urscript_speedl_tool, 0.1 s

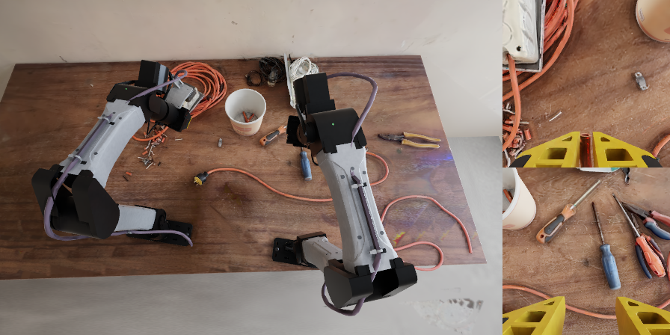R 136 572 305, 8 89 45, 99 -1 -15, 33. L -209 673 408, 20 91 35, 88 -1 -47, 7. Camera 826, 0 94 35, 100 0 0

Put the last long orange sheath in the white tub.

speedl(in_tool([0.000, 0.000, 0.000, 0.00, 0.00, 0.00]), a=5) # right
rq_move(162) # right
speedl(in_tool([0.109, 0.103, 0.021, -0.01, -0.09, -0.02]), a=5) # left
rq_move(255) # left
